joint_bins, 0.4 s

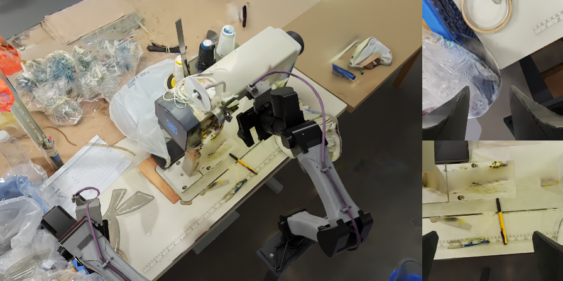R joints -16 58 74 -52 -13 -8, 272 -271 310, 83 0 -56, 0 -100 -1, 87. L joints 12 82 82 -74 13 38, 265 269 207, 32 -17 -93, -47 -88 0, 36. Camera -175 246 1255, 42 -35 -84, -63 -77 0

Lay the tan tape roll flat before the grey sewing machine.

128 128 128 128 128 128 255 123 134 99 143 133 177 104
